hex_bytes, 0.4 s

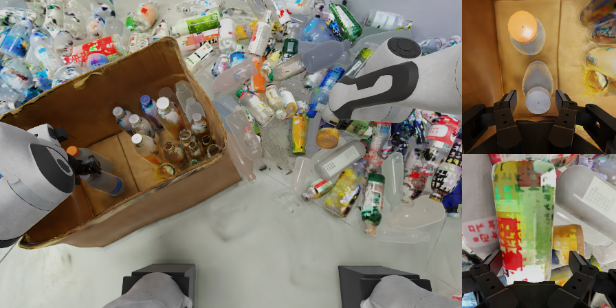R 359 800 368, 0 100 -2, -45 -2 -89, 85. L -419 723 151, -1 100 2, 91 0 42, 52. Camera 938, -1 96 29, 100 1 0

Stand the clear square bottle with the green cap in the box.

80582A9058008008000058068046657F87FF802632
